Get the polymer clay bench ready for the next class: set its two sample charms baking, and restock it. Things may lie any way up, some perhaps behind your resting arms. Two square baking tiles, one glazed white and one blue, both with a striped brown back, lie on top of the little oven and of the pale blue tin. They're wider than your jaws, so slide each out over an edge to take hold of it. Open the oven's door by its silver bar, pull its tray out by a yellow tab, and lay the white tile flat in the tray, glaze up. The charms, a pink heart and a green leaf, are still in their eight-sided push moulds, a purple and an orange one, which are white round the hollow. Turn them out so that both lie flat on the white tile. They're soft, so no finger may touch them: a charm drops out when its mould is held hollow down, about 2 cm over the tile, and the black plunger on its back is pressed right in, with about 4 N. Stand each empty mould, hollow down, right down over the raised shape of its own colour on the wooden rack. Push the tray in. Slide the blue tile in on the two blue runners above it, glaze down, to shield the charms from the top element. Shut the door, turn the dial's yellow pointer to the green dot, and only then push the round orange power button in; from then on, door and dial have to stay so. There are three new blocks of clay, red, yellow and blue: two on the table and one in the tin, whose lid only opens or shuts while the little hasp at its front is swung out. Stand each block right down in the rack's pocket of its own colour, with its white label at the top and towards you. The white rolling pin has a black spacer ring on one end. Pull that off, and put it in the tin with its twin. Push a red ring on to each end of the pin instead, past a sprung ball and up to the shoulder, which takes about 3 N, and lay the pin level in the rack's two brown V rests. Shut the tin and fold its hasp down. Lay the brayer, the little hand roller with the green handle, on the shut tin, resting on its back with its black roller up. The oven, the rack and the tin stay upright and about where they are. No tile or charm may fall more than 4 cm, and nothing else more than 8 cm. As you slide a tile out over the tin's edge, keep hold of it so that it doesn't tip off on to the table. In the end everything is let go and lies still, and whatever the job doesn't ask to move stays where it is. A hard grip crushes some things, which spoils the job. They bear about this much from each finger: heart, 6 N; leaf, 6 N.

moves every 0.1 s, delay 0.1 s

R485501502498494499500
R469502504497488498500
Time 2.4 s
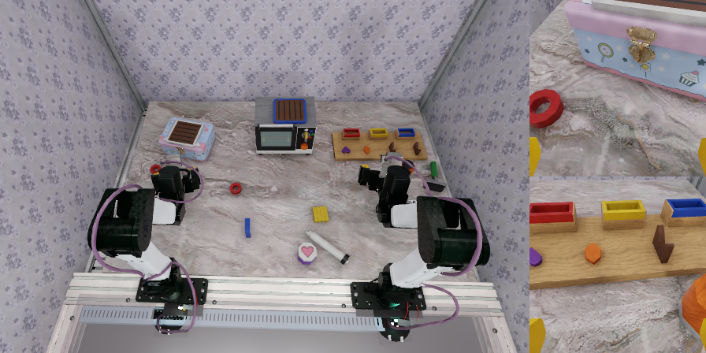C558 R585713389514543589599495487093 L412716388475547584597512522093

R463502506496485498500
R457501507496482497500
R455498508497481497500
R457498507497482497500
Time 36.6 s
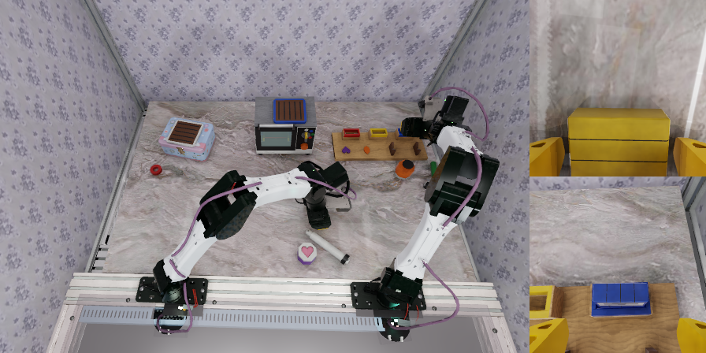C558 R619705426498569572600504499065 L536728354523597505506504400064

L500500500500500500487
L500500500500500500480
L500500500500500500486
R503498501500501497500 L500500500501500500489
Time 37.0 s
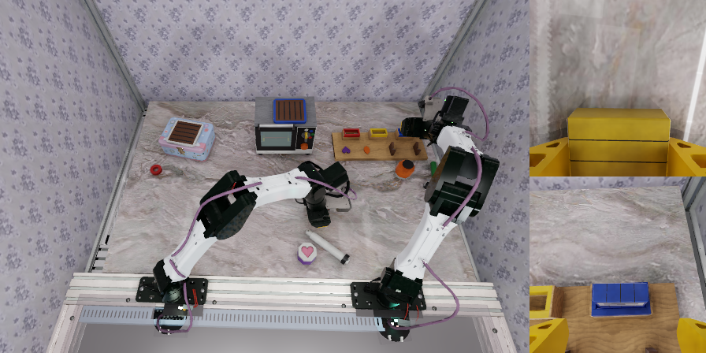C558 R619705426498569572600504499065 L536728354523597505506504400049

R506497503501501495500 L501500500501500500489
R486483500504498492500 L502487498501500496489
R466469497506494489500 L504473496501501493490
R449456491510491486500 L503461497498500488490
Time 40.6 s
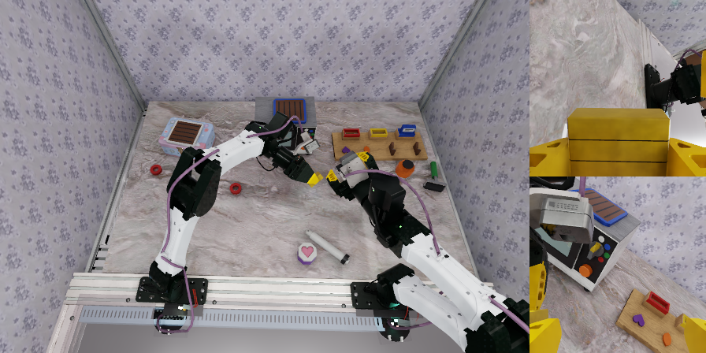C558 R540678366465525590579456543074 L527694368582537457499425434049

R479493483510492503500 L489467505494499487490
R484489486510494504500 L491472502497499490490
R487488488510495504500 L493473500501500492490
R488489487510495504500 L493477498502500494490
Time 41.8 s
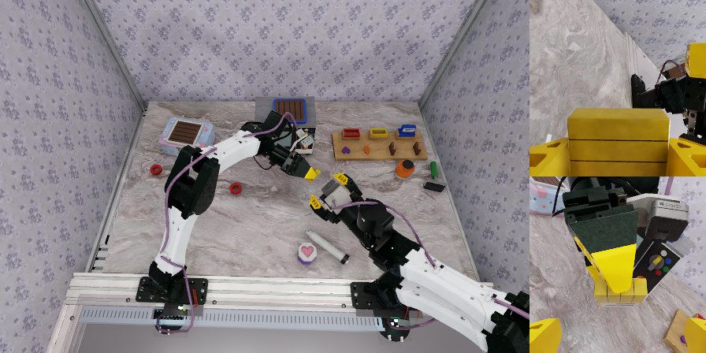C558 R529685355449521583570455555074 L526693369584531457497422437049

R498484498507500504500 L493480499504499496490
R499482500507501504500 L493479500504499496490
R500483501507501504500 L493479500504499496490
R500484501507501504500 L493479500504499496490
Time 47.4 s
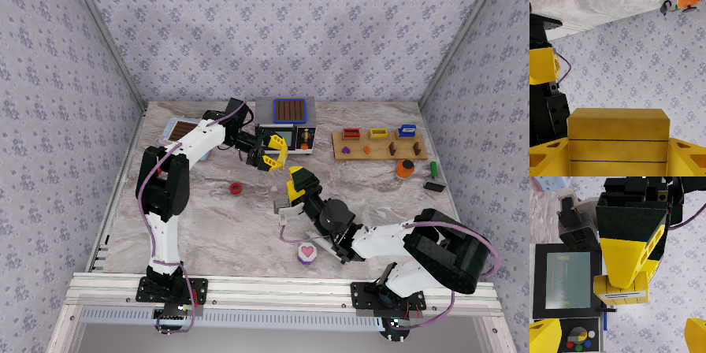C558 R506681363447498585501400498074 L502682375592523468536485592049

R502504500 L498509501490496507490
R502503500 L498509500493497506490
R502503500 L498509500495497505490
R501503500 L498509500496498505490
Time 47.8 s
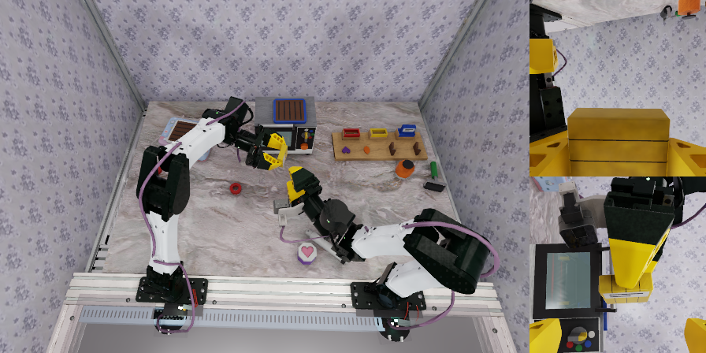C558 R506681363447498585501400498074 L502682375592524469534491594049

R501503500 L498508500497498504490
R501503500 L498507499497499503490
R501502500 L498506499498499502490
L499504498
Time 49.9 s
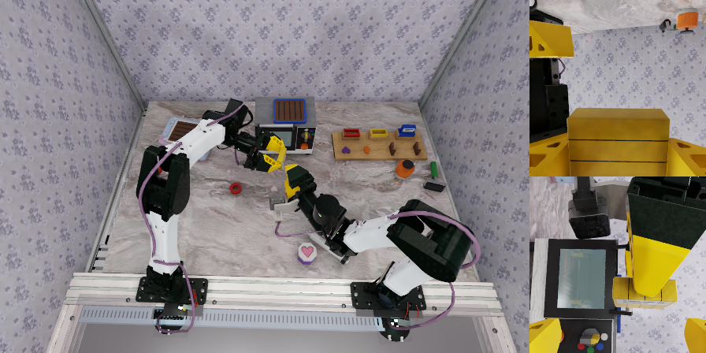C558 R503686369451503587497400501074 L502684375591526469533496594049

R491490516502502502500
R491492515501502502500 L500498500
R492493514
R494494511 L500498500
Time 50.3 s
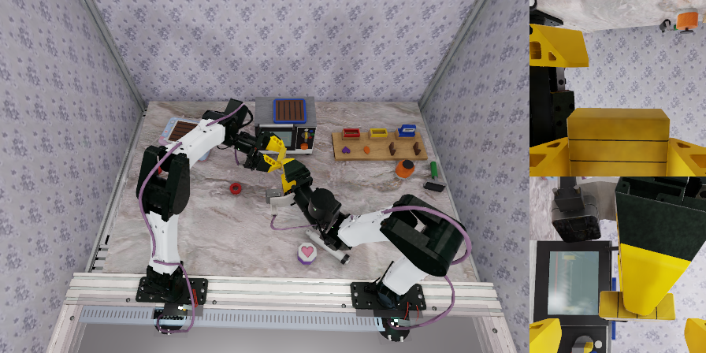C558 R501684372452501588498400500074 L501684375591526469533496594049

R494495511501502501500
R494495511
R493494513
R494493511501501502500
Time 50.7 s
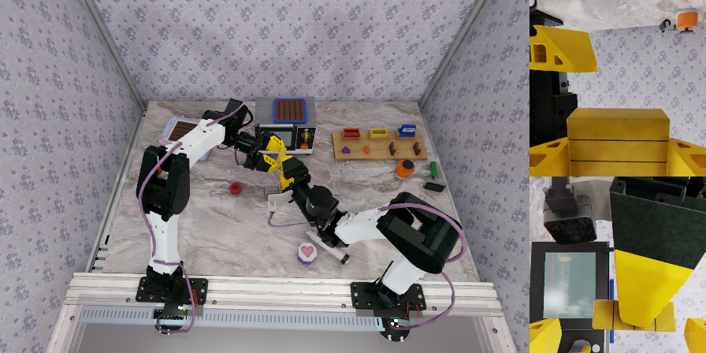C558 R500684374453500588499400500074 L501684375591526469533496594049

R495495509
R496497506
R496496506
R496495506
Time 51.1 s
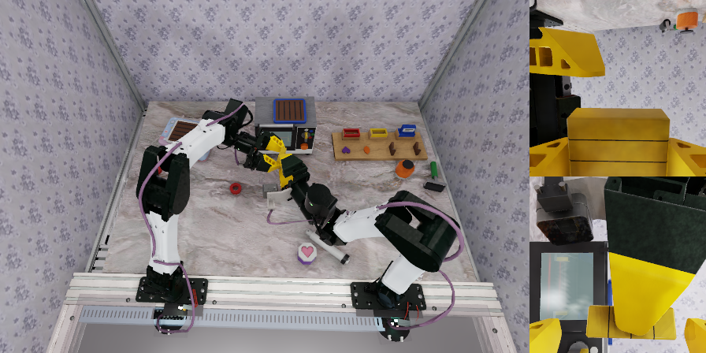C558 R500684375453500588499400500074 L501684375591526469533496594049

R496495506
R497496504
R498499502
hold
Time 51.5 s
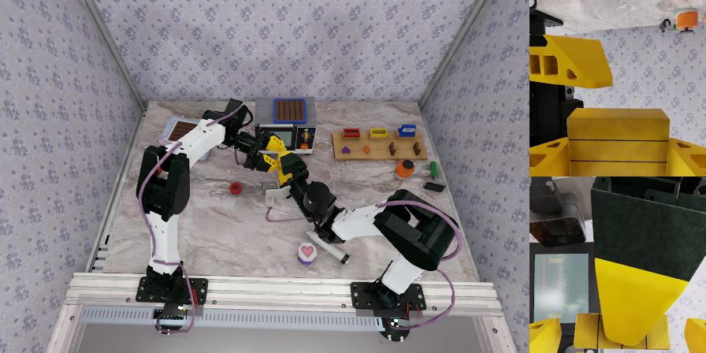C558 R499683376453499589500400499074 L501684375591526469533496594049

hold
hold
hold
hold
R500500500500500500481
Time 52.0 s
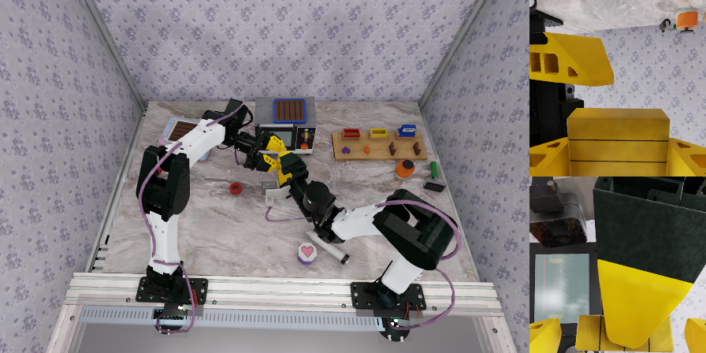C558 R499683377454499589500400499070 L501684375591526469533496594049

R500499500500500500481
R500499500500500500468
R500500499500500500478
R500500500500500500489
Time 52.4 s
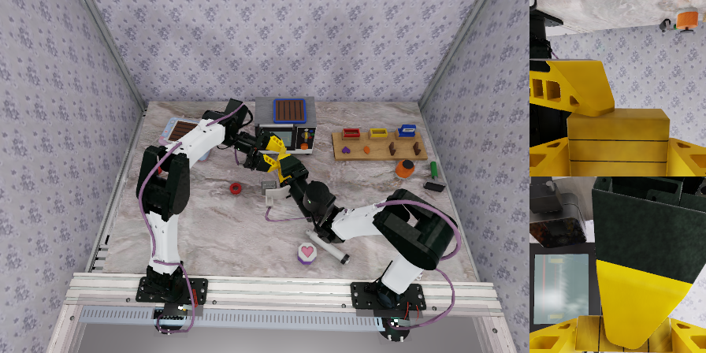C558 R499682377454499589500400499046 L501684375591526469533496594049

R500500500500500500489
R500500500500500500489
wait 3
L500499500500500500514
L500499500500500500505
L500499500500500500518
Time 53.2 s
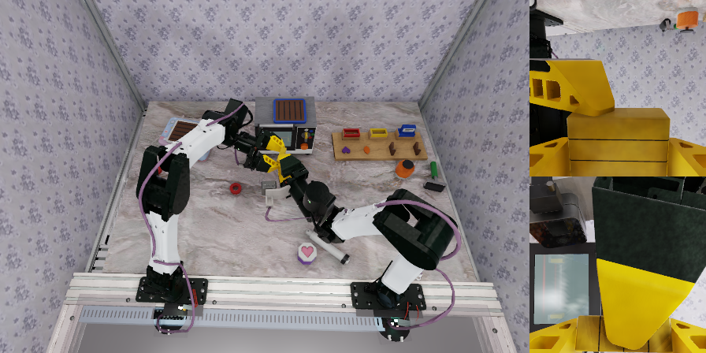C558 R499683377454500589500400499046 L501684375592526469533496594058

L500500501500500500512
L491498503500497500508
L481496506500495500500
R511502506496503505490 L469493509500491501500
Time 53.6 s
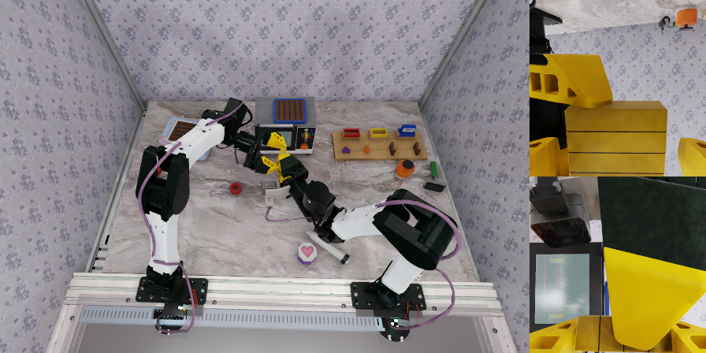C558 R499683377454500589500400499046 L500682377592525471531494595069

R522505512492506510490 L461495509499489501500
R523506512492507510490 L468501504498491501500
R528508513490508513490 L483507499496495502500
R533510513487509515490 L496512495495499502500
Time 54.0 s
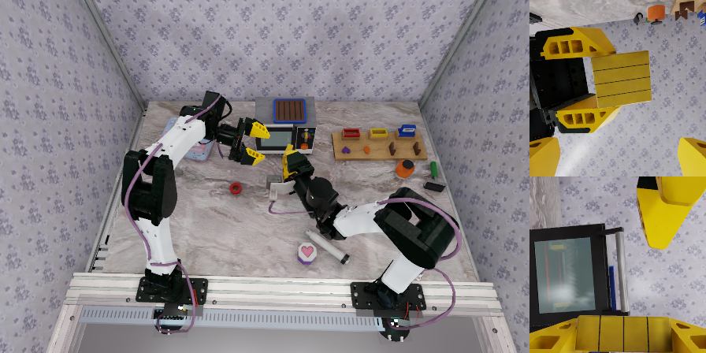C558 R505684381459501591509401506046 L488677381595525483520489597069

R540512516485511518490 L501514494495500502500
R544512516484511519490 L501514494495501502500
R543509514484511520490 L502514494495501502500
R541508513484510521490 L502513495495501502500
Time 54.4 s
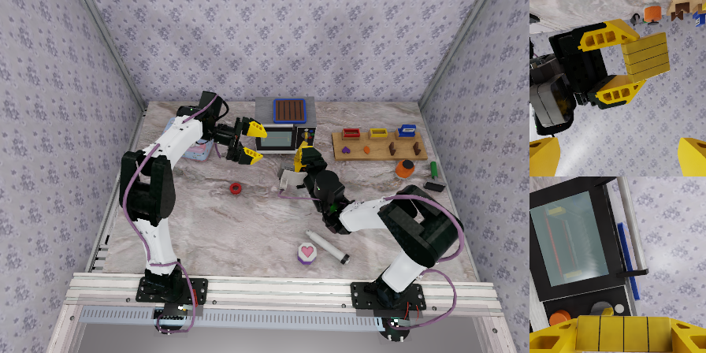C558 R518688389472509595527405517046 L488677381595525484520489597069

R540509513484510521490 L501513495495500502500
R537510513484509521490 L501512496495500502500
R535509513484509521490 L501509497497500501500
R533505514485508521490 L502504500
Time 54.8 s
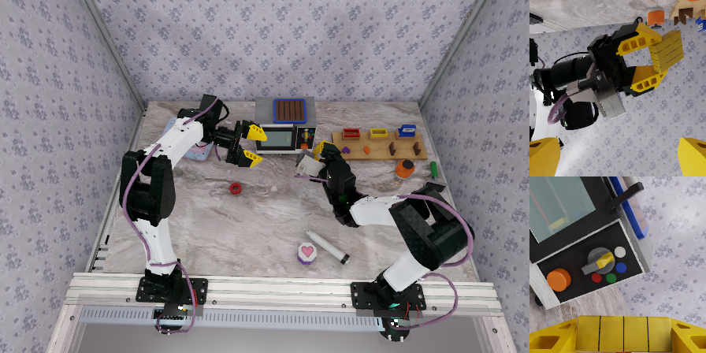C558 R533694395483521596548416527046 L488679380595525483520492598069

R532500516487508522490 L501503500
R531499516487508522490 L501502501
R530500516487508522490 L500502502
R530501515487508522490 L500502502
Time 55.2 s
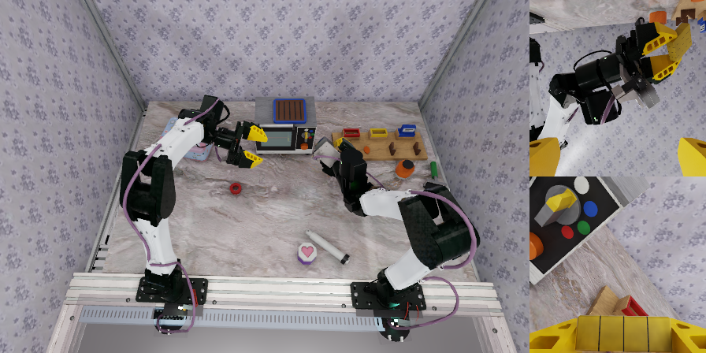C558 R548697402492533594569434529046 L488680379595526482520493598069

R530502515486508522490 L500502501
R530505515485508522490 L500502501
R529509515484508521490
R528514515483508521490
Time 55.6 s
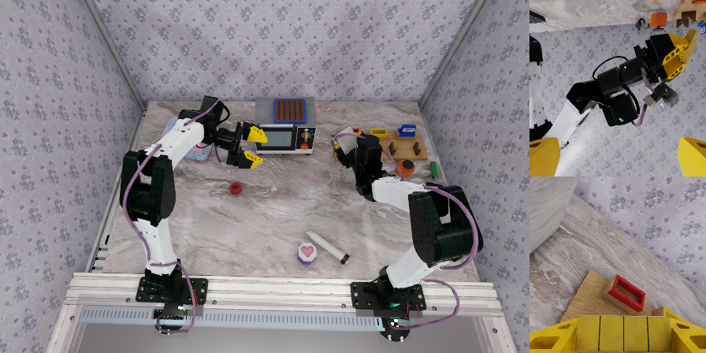C558 R560695408495540591583451526046 L488680379595526482520495598069

R527521514482508521490
R528522513481508521490
R528521513481508521490
R528518514482507521490
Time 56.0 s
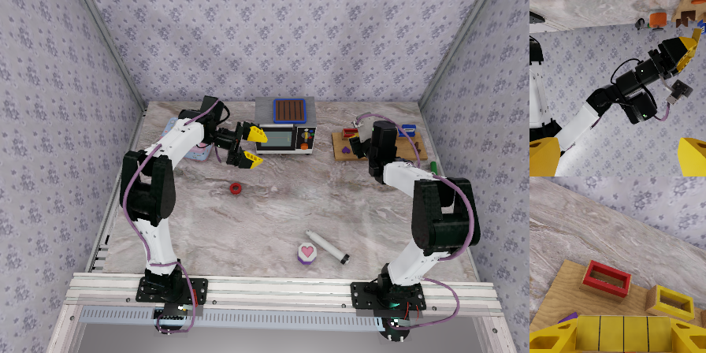C558 R573700415497553585594473520046 L488680379595526482520494598069

R515515507486504515490
R511516504487503515490
R509516503487503514490
R511514506488503514490
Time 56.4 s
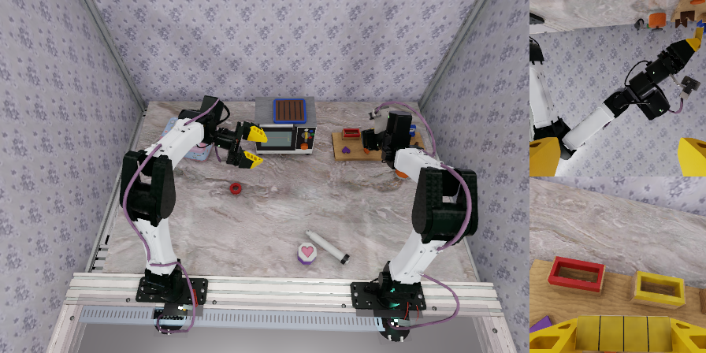C558 R581703419495562578599491513046 L488680380595526482520494598069

R509510503491502510490
R507510501491502509490
R503509500492500508490
R503508502493500508490
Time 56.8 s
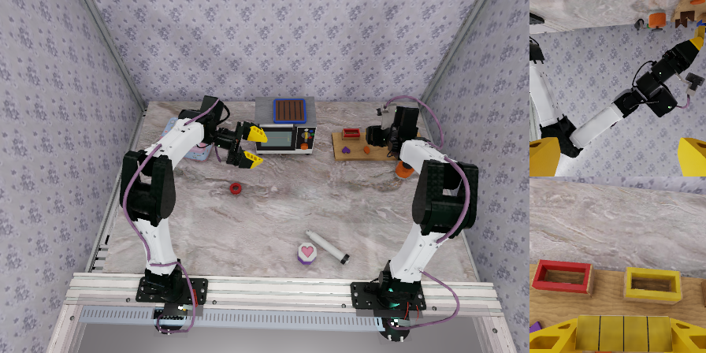C558 R585704421493566575600500509046 L488680380595526482520494598069

R505508501493501507490
R504508501494501506490
R502508501494500506490
R501508500494500506490
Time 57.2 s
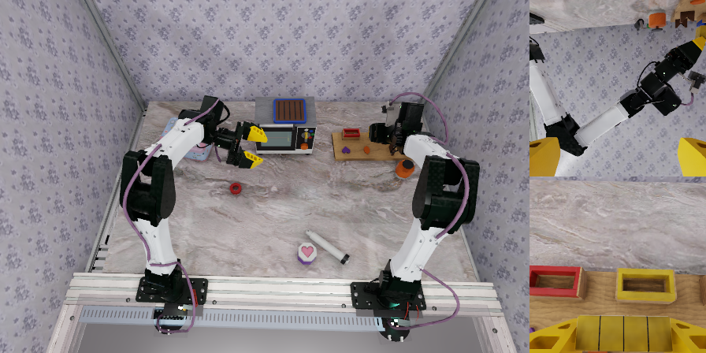C558 R588705422492569572600505506045 L488680380595526482520494598069

R502507500494500505490
R500506499495499504490
R497506498496498503490
R496505497497498503490
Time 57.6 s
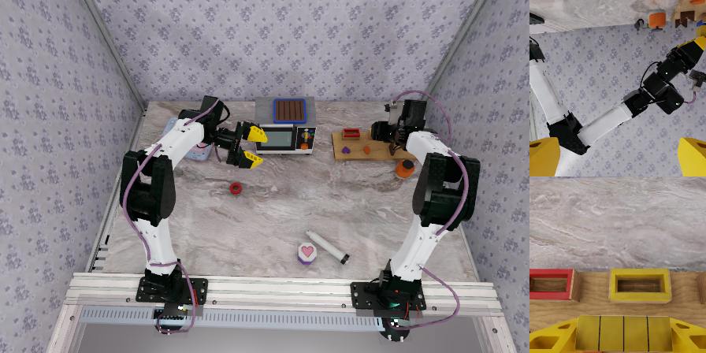C558 R590706423491570571600508504045 L488680380595526482520494598069

R495505497498498502490
R496505498498498502490
R497504499
R498503499
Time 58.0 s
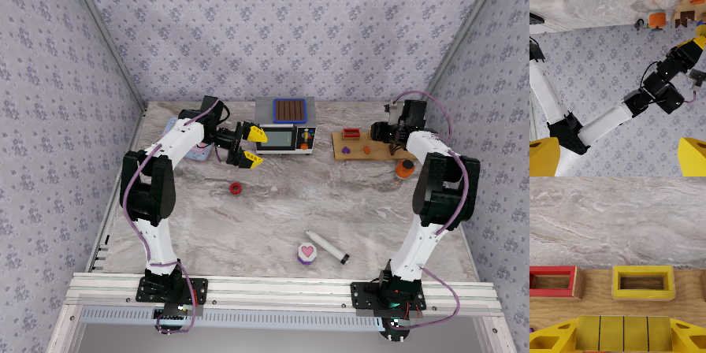C558 R589707422489571569599510505045 L488680380595526482520494598069

hold
hold
hold
hold
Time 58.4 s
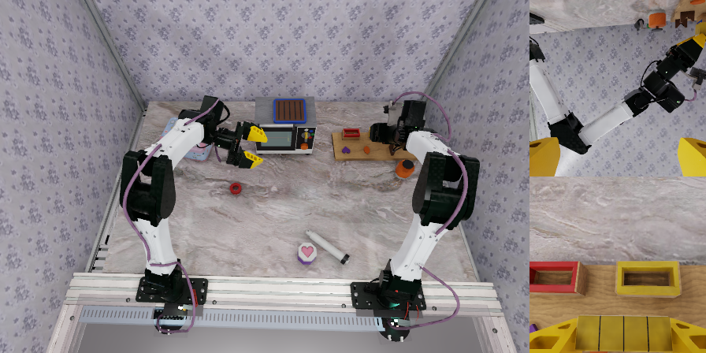C558 R588707422489572569599511506045 L488680380595526482520494598069

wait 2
R505502509499501499490
R510504516498503500490
R510505516498503500490
R509507512498503500490
R506507510498502500490
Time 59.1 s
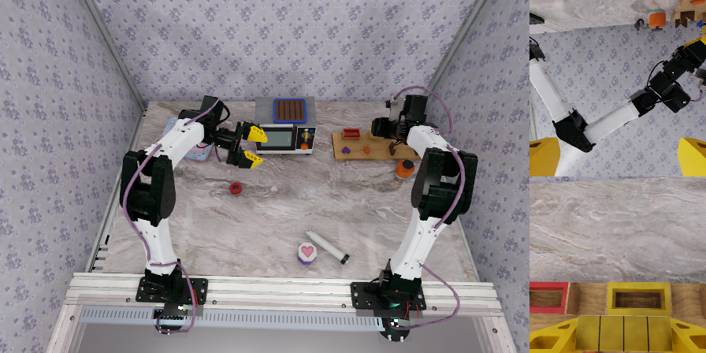C558 R591707428489571569599510504045 L488680380595526482520494598069

R505504511
R505503511
R505504508499502499490
R505504506
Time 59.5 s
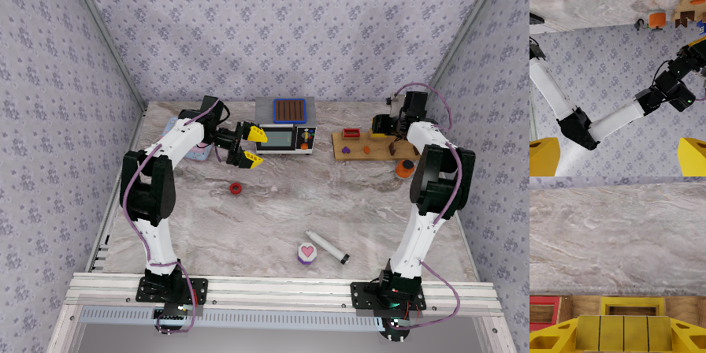C558 R592707432490571570599510504045 L488680380595526482520494598069

R503509503
R503511502
R502513501499501499490
R502510501
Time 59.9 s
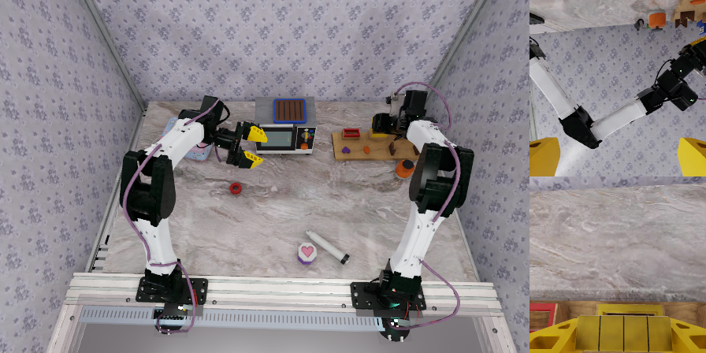C558 R592709433490572569599511504045 L488680380595526482520494598069

R502507501
R502505501
R502505501
R502505501
R502505501
R502505501
